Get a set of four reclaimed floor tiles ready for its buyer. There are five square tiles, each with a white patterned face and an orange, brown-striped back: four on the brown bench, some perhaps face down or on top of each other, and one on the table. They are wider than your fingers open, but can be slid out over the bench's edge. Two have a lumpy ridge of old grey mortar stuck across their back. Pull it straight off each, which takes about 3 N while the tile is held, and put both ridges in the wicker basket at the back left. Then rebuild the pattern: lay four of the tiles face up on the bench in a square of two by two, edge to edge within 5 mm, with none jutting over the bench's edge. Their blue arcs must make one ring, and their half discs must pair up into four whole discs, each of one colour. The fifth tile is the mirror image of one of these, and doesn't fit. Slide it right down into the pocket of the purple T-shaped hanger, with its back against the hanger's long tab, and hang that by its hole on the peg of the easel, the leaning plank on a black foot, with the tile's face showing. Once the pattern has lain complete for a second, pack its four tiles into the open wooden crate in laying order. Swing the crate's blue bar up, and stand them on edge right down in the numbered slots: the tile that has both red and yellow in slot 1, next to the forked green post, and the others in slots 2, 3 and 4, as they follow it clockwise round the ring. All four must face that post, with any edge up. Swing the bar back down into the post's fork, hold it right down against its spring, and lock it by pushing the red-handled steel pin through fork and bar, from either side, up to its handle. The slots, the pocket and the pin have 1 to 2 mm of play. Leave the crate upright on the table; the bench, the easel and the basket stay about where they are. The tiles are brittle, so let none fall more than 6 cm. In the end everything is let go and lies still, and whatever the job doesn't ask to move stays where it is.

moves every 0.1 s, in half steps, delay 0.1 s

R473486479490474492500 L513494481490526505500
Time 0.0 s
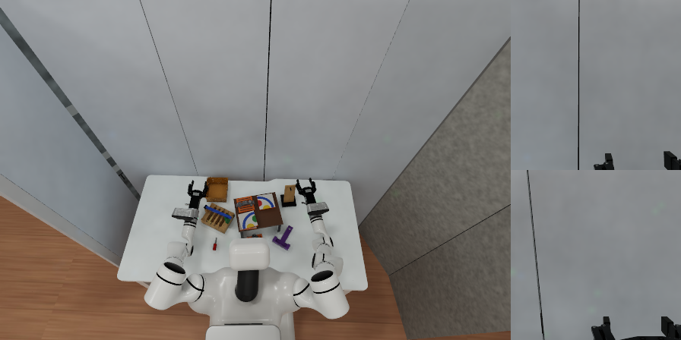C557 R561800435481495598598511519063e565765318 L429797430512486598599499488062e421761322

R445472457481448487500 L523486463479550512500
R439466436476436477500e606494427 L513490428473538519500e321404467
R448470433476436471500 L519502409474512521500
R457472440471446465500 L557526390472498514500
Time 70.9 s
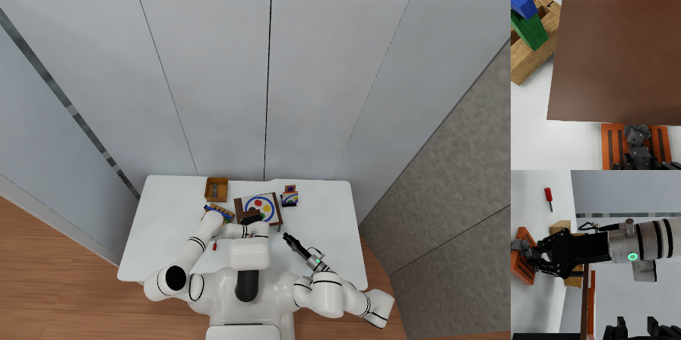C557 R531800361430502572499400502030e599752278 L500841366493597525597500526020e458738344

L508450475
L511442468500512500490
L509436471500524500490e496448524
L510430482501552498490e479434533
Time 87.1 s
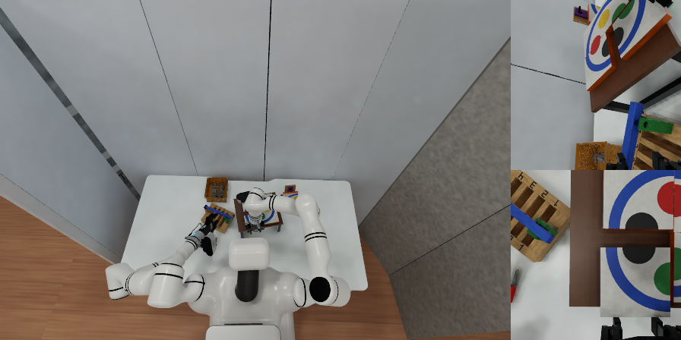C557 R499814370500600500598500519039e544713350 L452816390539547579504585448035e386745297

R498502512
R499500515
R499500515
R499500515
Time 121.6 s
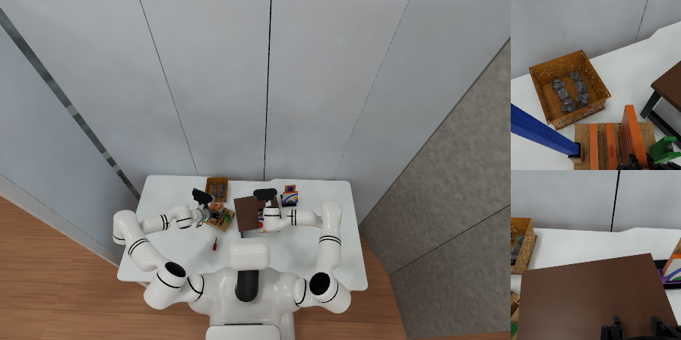C557 R513806395498587550600500503039e566725348 L450816396523585547590500456011e391719334

L501514498
L499516496
L501514496
L499510497
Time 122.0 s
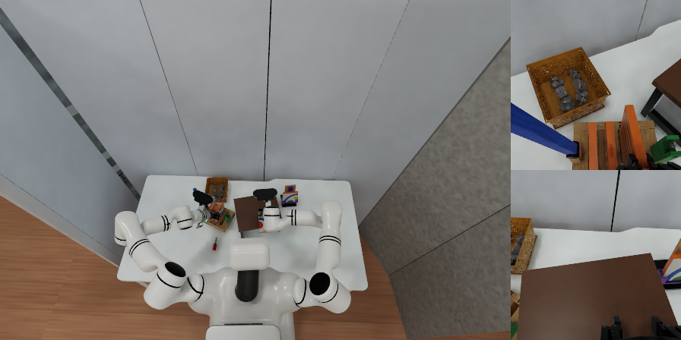C557 R513806395498587550600500503039e566725348 L451818396523585547590500456011e391721334

L501506498
hold
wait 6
L503500505
L505500510
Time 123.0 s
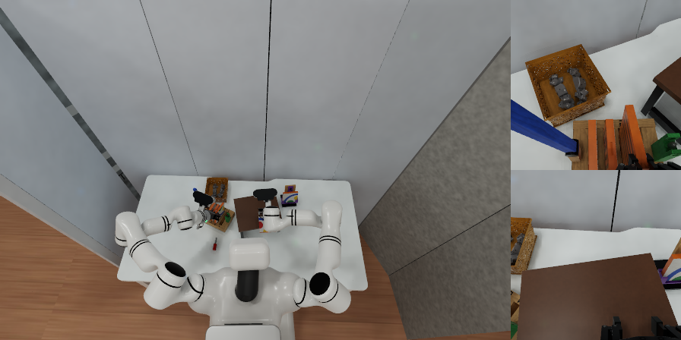C557 R513806395498587550600500503039e566725348 L451819396523585547590500456011e391722334

L504504506507500498490
L501506498513500494490
L495512490513500492490
L495514488513500492490
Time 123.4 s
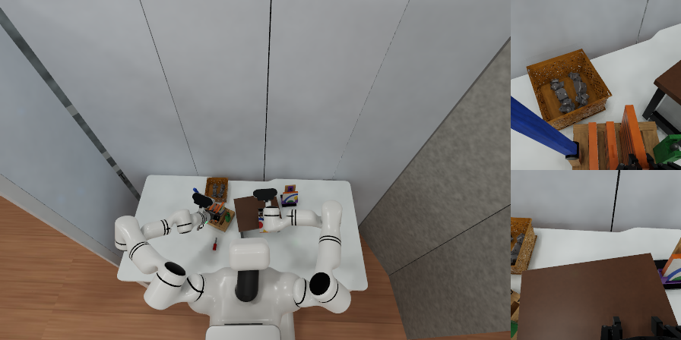C557 R513806395498587550600500503039e566725348 L451820397525582552590500456011e390726330

L495514488515500492490
L495516488515500492490
L497520491510498495490
L496520492505498497490
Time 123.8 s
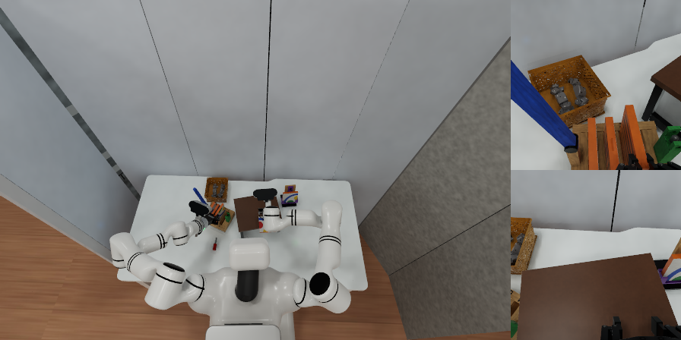C557 R513806395498587550600500503039e566725348 L450823395529575560589501455011e387735320

L499516496
L499516497501500498490
L499516497
L499514497501500498490
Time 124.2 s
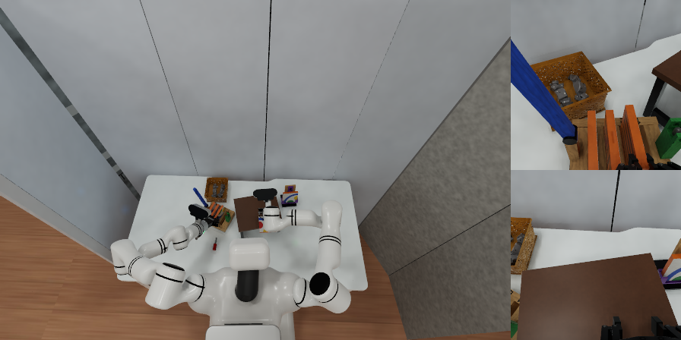C557 R513806395498587550600500503039e566725348 L450826394530573561590500455011e387740316

L499514497e506520483
L499510497
L501506498
hold
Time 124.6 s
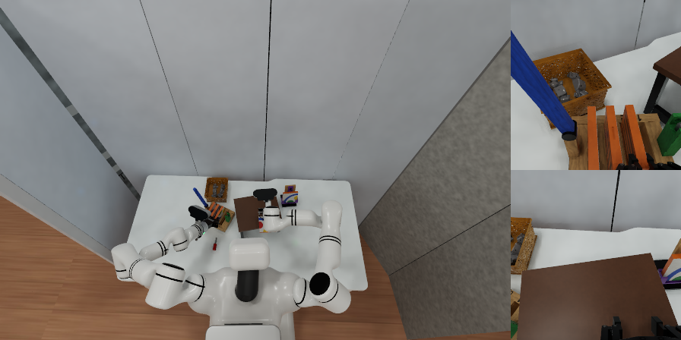C557 R513806395498587550600500503039e566725348 L450828394531573562589500455011e388742313

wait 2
L498500499500498500514
L499500497500498500509
L499500497500500500506
L502496501
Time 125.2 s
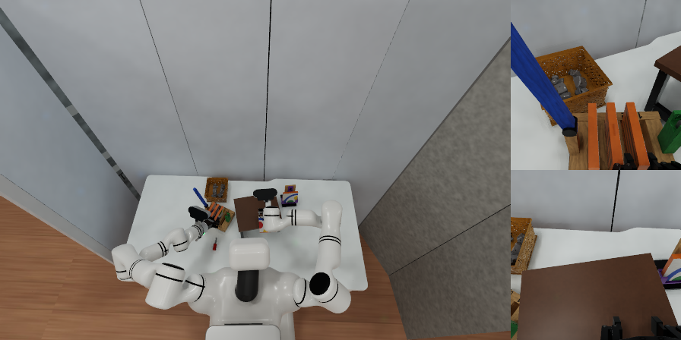C557 R513806395498587550600500503039e566725348 L449829394530573561590500456020e388742313

L495482490
L487470477
L481468469498496499511
L480474466496494499511
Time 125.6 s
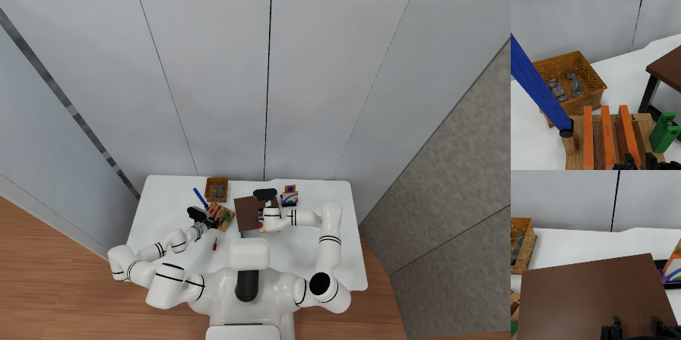C557 R513806395498587550600500503039e566725348 L449825391531572561590499455020e386740311

L526490445482492477507
L566506427468492456500
L593498421472502445500
L596482432481508441500e492484499
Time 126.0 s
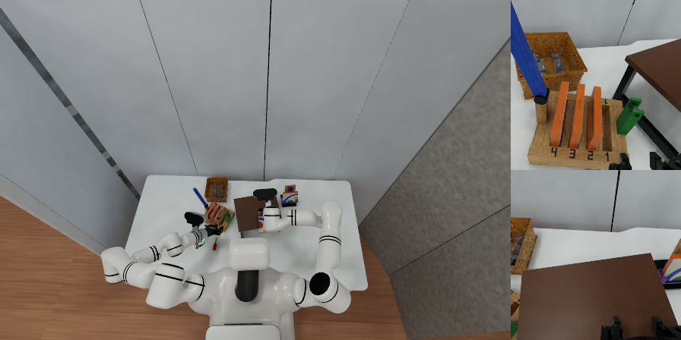C557 R513806395498587550600500503039e566725348 L458823378545573552588474461029e383737308

L598474437482498438500
L598468444477486434500
L603472449477478427500
L598476463477470423500
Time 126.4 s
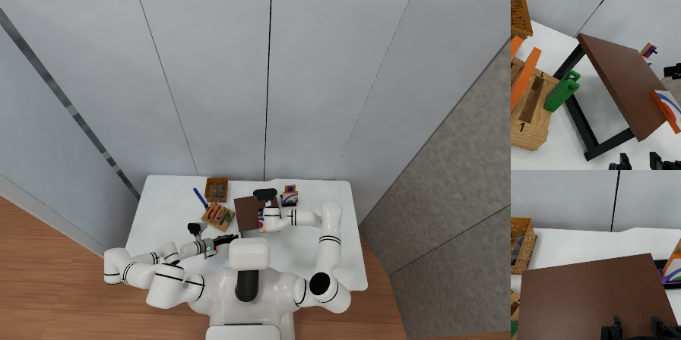C557 R513806395498587550600500503039e566725348 L478818366572553545568433470029e385740307

L590486477480464420500
L581490491486460422500
L577494498487458422500
L578492500487458422500
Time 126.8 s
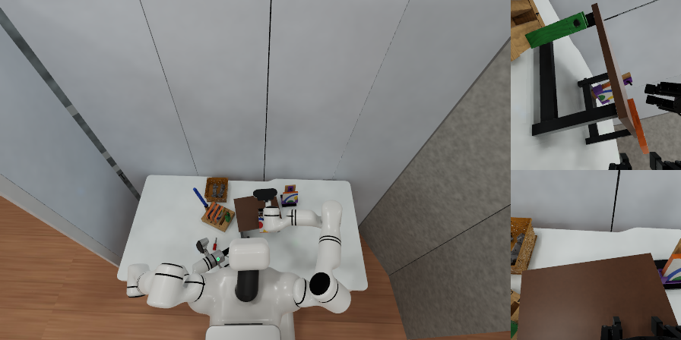C557 R513806395498587550600500503039e566725348 L492817363577518561527404494029e399758300

L556488497495476452500
L533484494500494481500
L504494499
hold
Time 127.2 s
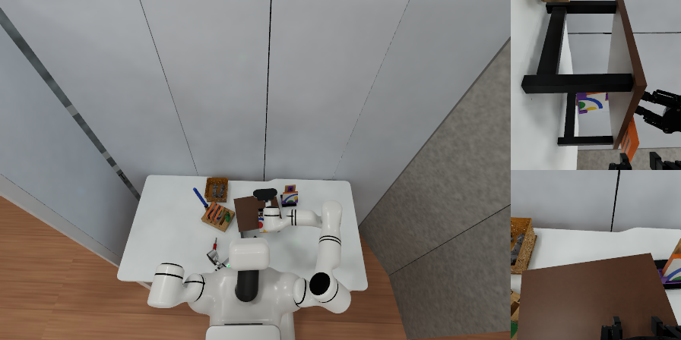C557 R513806395498587550600500503039e566725348 L500816362570500571500400500029e419769295

hold
hold
L512494516500496500500
L519490531500494500500
L519490531500494500500
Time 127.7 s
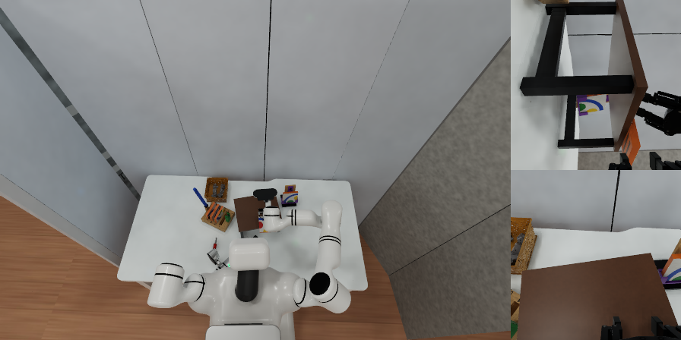C557 R513806395498587550600500503039e566725348 L502816365569500572500400500029e420769295

L517494525
L517498520
L515498518
L509500511e513504494
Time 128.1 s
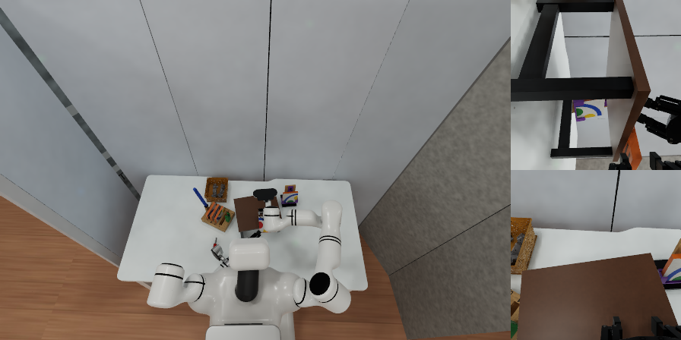C557 R513806395498587550600500503039e566725348 L505814369568500574500400500029e422770297

L507500511e511504493
L508504507
L510502509
L511500512
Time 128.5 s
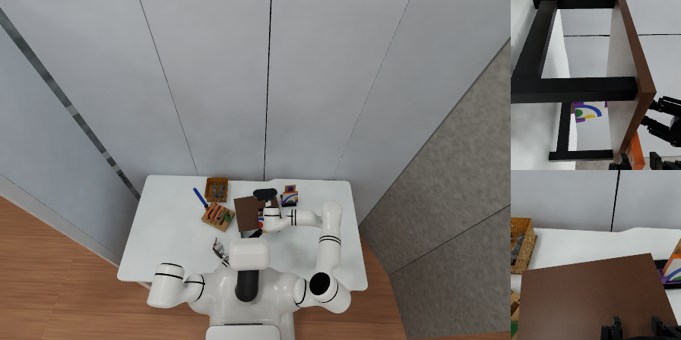C557 R513806395498587550600500503039e566725348 L507814371568500574500400500029e424770297

L508502509
L504500506498498499470
L501500503500498500470
L499500502500498500482
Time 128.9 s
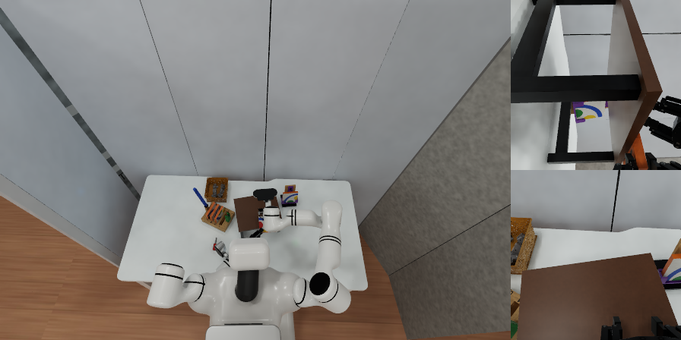C557 R513806395498587550600500503039e566725348 L508814373567500574500400500014e425770297

L497500501500500500490
L497500501500500500490
L498500499500500500490
hold
